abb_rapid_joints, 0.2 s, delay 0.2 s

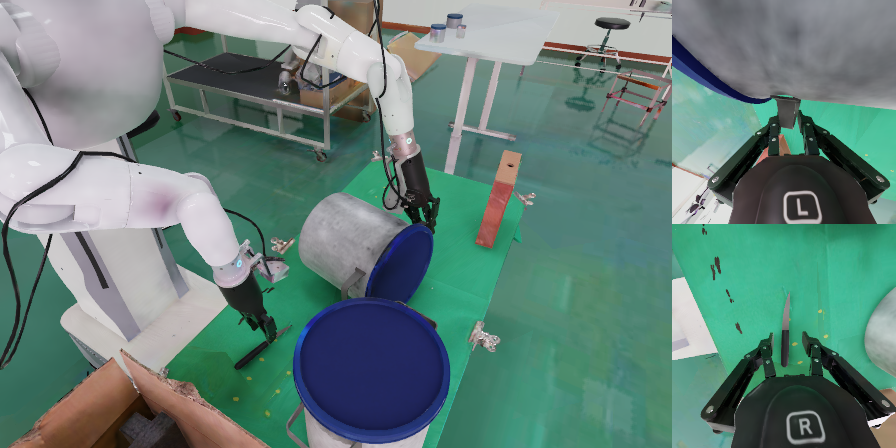R joints 92 -76 -102 69 -103 -57 67, 372 -47 57, 4 18 -98, 99 -14 1, 50. L joints -98 61 86 -29 97 56 9, 578 390 147, 33 7 -94, -93 17 -31, 29. Camera 817 -427 841, -42 65 -64, 84 54 0
T_ROB_R: MoveAbsJ [91.9,-76.3,-102.3,68.6,-103.3,-57.0,66.9], vmax, fine, tool0;
T_ROB_R: g_MoveTo 49.9;
T_ROB_L: MoveAbsJ [-98.2,60.7,86.0,-29.5,97.4,56.1,8.8], vmax, fine, tool0;
T_ROB_L: g_MoveTo 28.8;

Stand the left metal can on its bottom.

T_ROB_R: MoveAbsJ [88.9,-64.7,-88.7,67.3,-91.0,-44.8,42.2], vmax, fine, tool0;
T_ROB_R: g_MoveTo 50.5;
T_ROB_L: g_MoveTo 0.0;
